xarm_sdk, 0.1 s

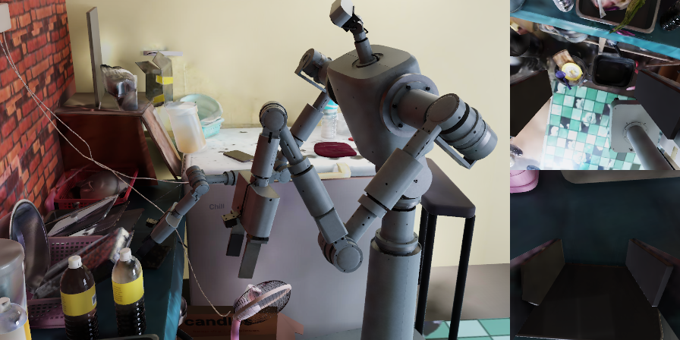R 740 -327 34, 62 -25 -74, -37 -93 0, 66. L 602 413 358, 24 1 -97, 0 -100 -1, 88. Base. Head -29 49. Camera 868 1394 930, -27 -90 -34, -96 29 0
right.set_servo_cartesian([740.0, -327.0, 34.2, 179.8, -42.3, -21.8])
right.set_gripper_position(641)
left.set_servo_cartesian([601.9, 412.7, 357.7, -179.6, -13.7, 0.0])
left.set_gripper_position(849)
base.move(0.0, 0.0, 0.0)
head.move(-29.1, 48.9)

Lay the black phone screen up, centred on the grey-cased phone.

right.set_servo_cartesian([736.9, -324.5, 41.2, 179.8, -42.3, -21.8])
right.set_gripper_position(850)
left.set_servo_cartesian([601.9, 412.8, 357.8, -179.6, -13.7, 0.1])
left.set_gripper_position(847)
head.move(-29.0, 49.0)
